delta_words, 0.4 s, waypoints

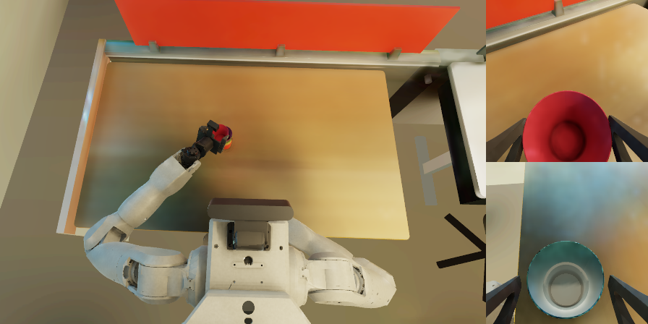R -27 1333 175, -83 53 17, 21 1 98, 89. L -89 1164 498, 46 53 71, 84 0 -55, 78. Camera 1423, 1 95 30, 100 -1 0

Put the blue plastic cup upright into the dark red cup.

R left 11 down 5 away 3 tipaway 0 open 1 L right 17 down 33 away 39 cw 1 close 4
